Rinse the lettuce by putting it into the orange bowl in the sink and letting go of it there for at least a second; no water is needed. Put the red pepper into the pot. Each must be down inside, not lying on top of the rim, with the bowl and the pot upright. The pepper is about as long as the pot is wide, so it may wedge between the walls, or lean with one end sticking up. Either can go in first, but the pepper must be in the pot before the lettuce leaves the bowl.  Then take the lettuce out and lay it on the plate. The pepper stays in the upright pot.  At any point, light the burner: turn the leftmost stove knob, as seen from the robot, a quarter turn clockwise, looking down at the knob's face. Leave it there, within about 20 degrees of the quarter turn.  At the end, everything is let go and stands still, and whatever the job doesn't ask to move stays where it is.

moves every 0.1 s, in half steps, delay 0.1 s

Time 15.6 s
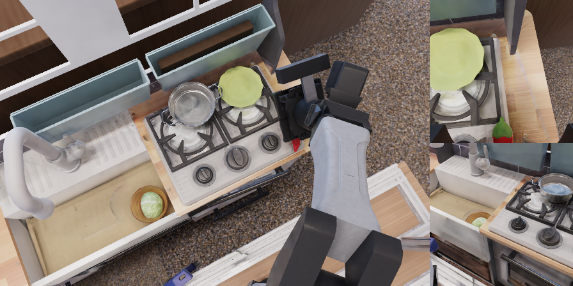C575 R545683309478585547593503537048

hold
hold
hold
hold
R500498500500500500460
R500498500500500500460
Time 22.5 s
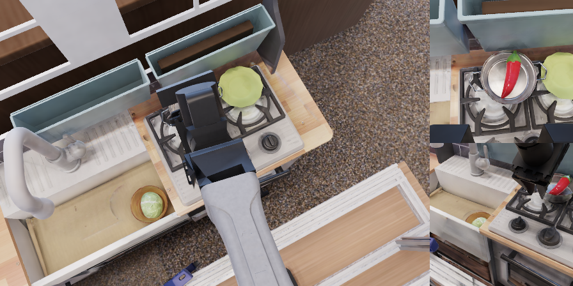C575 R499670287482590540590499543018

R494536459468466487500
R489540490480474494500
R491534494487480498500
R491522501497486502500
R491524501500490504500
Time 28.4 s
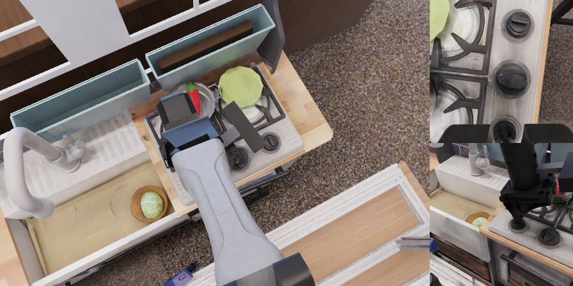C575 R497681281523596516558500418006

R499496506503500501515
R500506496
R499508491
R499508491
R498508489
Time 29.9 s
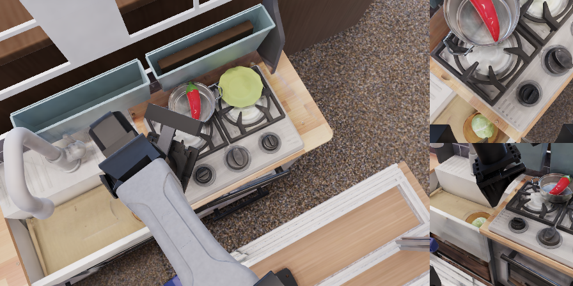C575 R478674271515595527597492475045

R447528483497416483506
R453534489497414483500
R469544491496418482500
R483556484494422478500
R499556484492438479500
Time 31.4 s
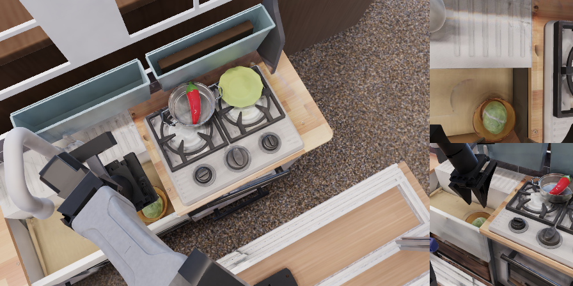C575 R467685268504594532587480546052

hold
hold
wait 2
R497520499498502504500
R496540500496506509500
R497560499493508511500
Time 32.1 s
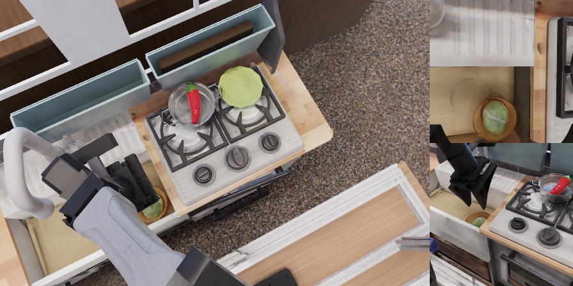C575 R467688268503595532587481546052

R500568496491510512500
R502560499494510509500
R504552500494508506500
R502542503498508504500
R503538505499506503500
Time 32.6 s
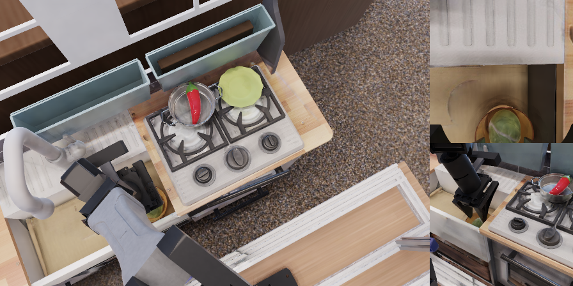C575 R466701267499596529588488546052

R505530504499506503500
R505522504498506501500
R503510505500506500500
R501504509501506502500
R499500510502506503500
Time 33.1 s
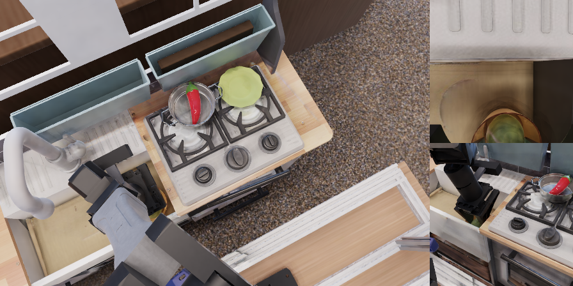C575 R467706266499596528588488546052

R499498510502506503500
R501498509502506503500
R501498509502506503500
R500498507
R498498504
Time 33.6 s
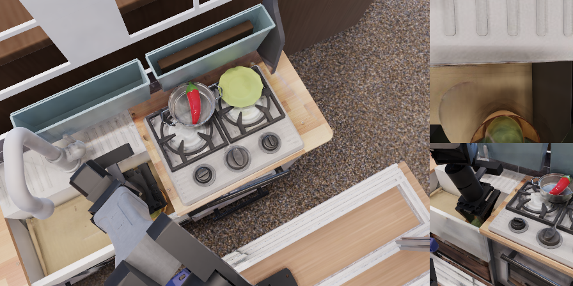C575 R467706267499596528589488544052

R497498502
hold
hold
hold
hold
R498498501500500500460
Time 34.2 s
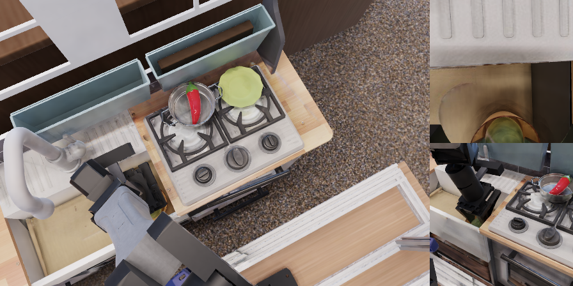C575 R467706267498596528590489543052

R499498503500500500460
R499498503500500500460
R498498501500500500460
R498498501500500500460
R486476511504500502490
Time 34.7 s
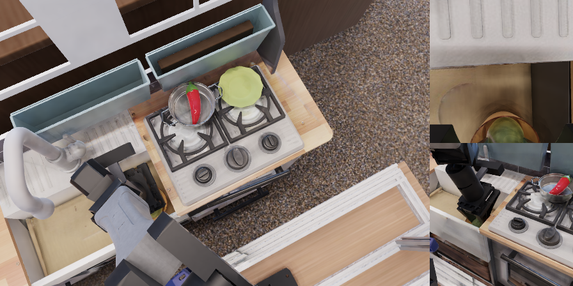C575 R467706267498596528590489543041

R471452522507500507490
R464428525508500509490
R458406528510498513490
R467384530514498515490
R476370529517498516490
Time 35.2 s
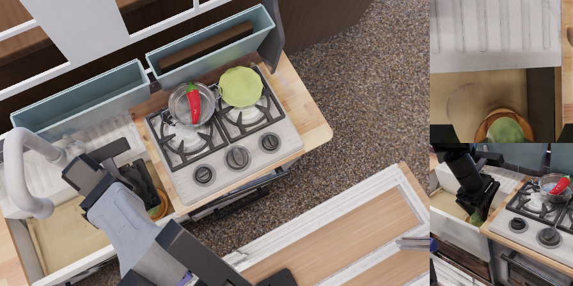C575 R466696268499596528590489543041

R489350532520496518490
R498334539526494519490
R524342551528492515490
R547358561529490513490
R581408582526490508490
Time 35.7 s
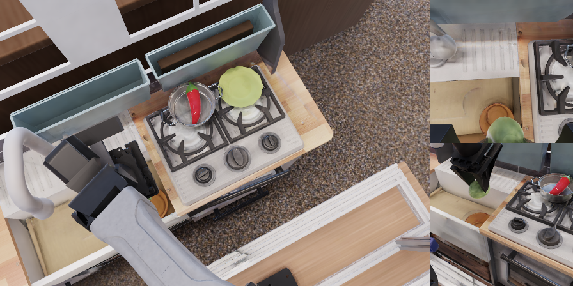C575 R468671273490592538590493542041

R598448595522488505490
R604476605521484504490
R607494598517480501490
R606504592515476502490
R603504591517476504490
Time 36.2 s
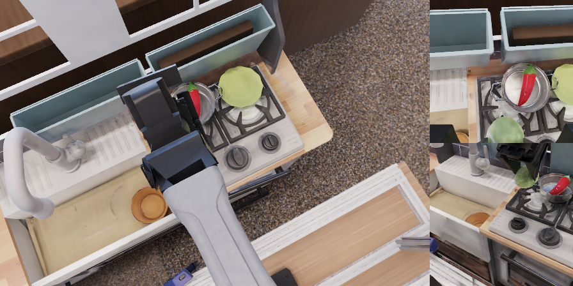C575 R492661299484582555592493538041

R599508589515474505490
R596516587512474504490
R581514582510474505490
R566498581515476505490
R540482572518478506490
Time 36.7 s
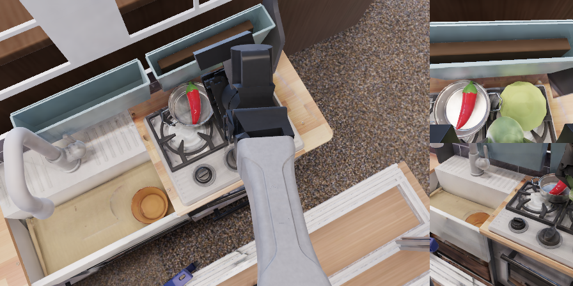C575 R514665314479578559591494541041

R525476560517480504490
R507480538511484503490
R500484526510488501490
R495484519507492500490
R497486518506494499490
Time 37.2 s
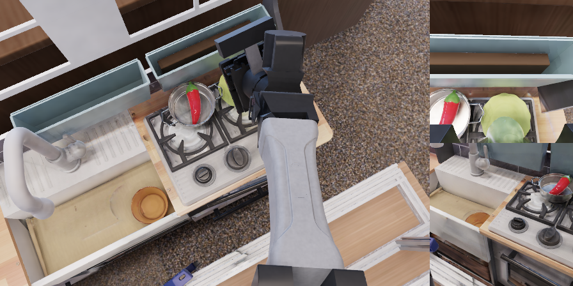C575 R519664321472573562588495546041

R498488515505496497490
R501488516505496497490
R498490513
R498494508
R498498504
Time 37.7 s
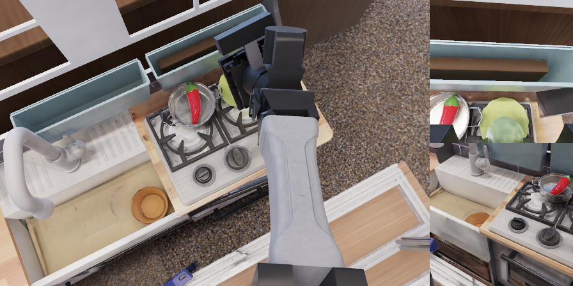C575 R519663323471572563587493548041

hold
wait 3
R499512510
R496526521
R496544524
R494554520
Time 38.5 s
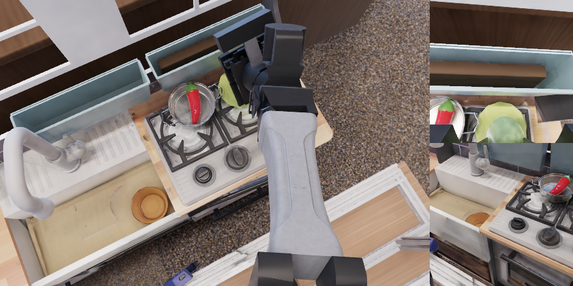C575 R519665326471571564587492548041

R494552509
R492550495
R493546485494502501490
R494548475489502502490
R494548471487502501490
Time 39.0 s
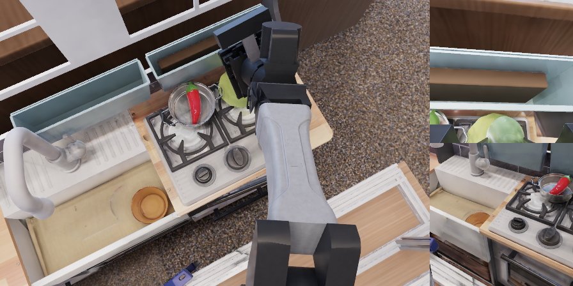C575 R519669331471568567587490548041

R495544473487502501490
R495538473489502502490
R493534474489502502490
R495534473489502502490
R495534473489502502490
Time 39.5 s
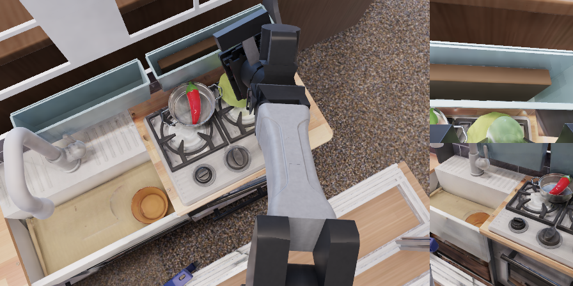C575 R519671331471569566587491548041

R495526477491502501490
R497512488
R500504496
hold
hold
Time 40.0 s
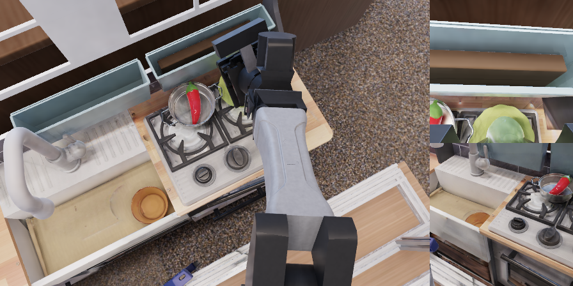C575 R518674328471571564587493548041

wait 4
R501502497500500500520
R501502497500500500520
R501502497498500501519
R499494503
R500490507
R500488507
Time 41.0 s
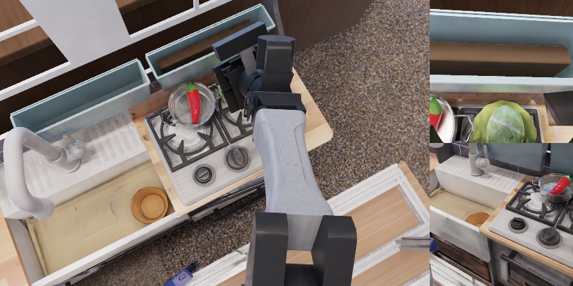C575 R518676327471573562588494548059

R501488509
R501488509
R502448508509500499500
R505410504513500499500
R511380484516500499500
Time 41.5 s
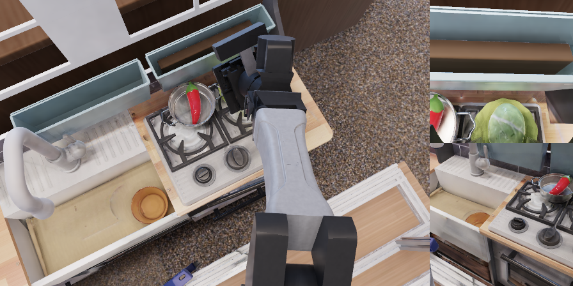C575 R518675325471575560588495548059

R515360467518500498500
R517374455516498499500
R521396450513498499500
R518436461507496500500
R511464472503496501500
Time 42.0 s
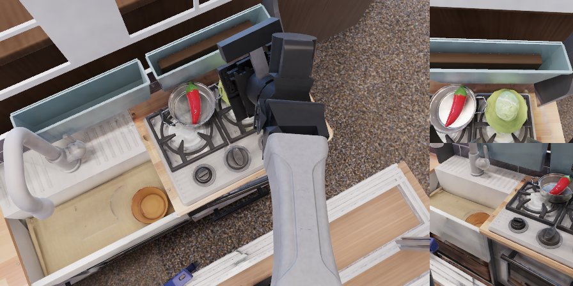C575 R520656315472573563588494546059

R505478490503494501500
R502482499504494500500
R501476506509496499500
R501476506509496499500
R501476506509496499500
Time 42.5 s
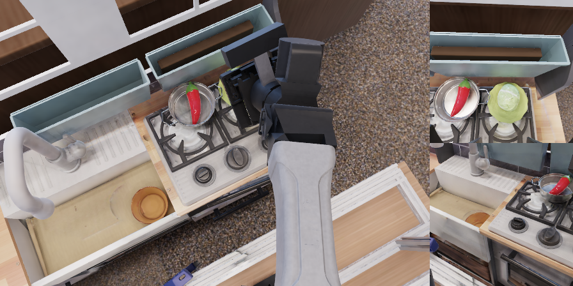C575 R521655312472574561588495547059

R501476506509496499500
R501478506507498500500
R500482504507498500500
R499490503
hold
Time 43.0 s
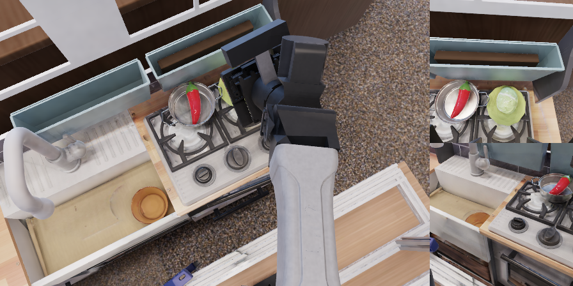C575 R521652313471572563587493548059

hold
hold
hold
R500504500
R502504499
R502504499
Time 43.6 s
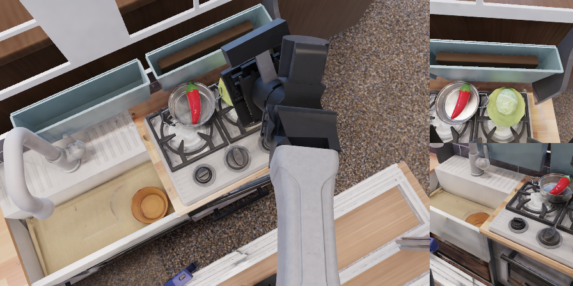C575 R521652313471571564587493548059

R501504497
R499504498
R499504498
R499504498
R499504498
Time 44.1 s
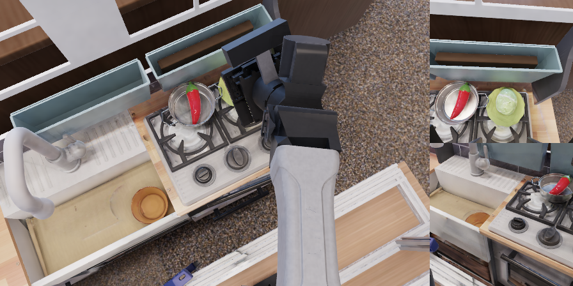C575 R521652313471571564587493548059

R499504498
R499504498
R499504498
R499504498
R499504498
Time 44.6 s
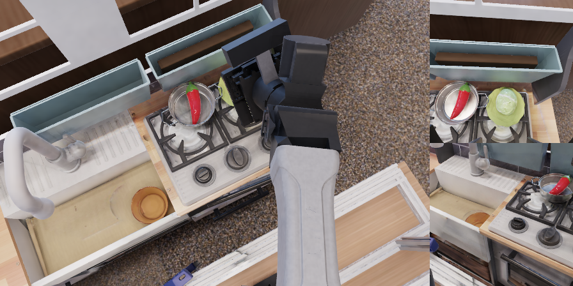C575 R521652313471571564587493548059

R499504498
R499504498
R499504498
R499504498
R499504498
R499504498
R502504499
R502504499
R499504498
done
